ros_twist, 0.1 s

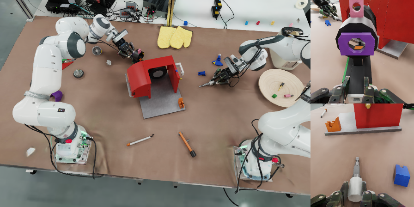R 453 -318 21, -32 74 -59, 93 37 -5, 24. L 598 252 46, -48 -72 -49, -83 56 0, 26. Camera -283 28 1110, 44 3 -90, 9 -100 1

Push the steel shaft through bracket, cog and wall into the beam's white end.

right_twist: {linear: {x: 0.008, y: -0.012, z: 0.084}, angular: {x: 0.02, y: -0.02, z: 0.00}}
right_gripper: {position: 0.000}
left_twist: {linear: {x: 0.002, y: 0.001, z: -0.033}, angular: {x: 0.00, y: 0.00, z: 0.00}}
left_gripper: {position: 0.000}
